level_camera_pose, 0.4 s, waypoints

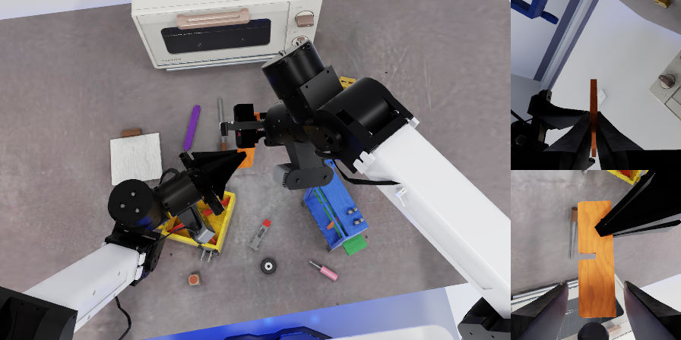R -5 543 273, -47 81 34, -88 -40 -26, 46. L -30 586 241, 84 -5 54, -45 51 74, 4. Camera 764, 0 94 34, 100 0 0
R499636318453581534412460474046 L493646310584495554455551574004

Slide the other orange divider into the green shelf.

R505627313451580534413453486046 L490647308583497556456559568000
